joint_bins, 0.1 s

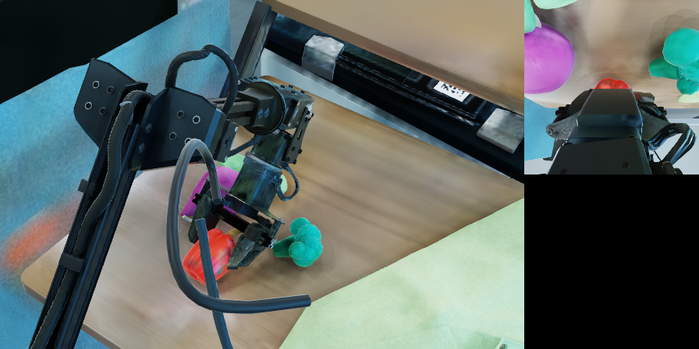R joints 9 44 -14 8 101 8, 312 71 31, -70 4 -71, -4 -100 -2, 44. Camera -109 -289 646, 59 43 -68, 59 -81 0

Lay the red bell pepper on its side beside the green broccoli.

128 128 128 128 129 128 8
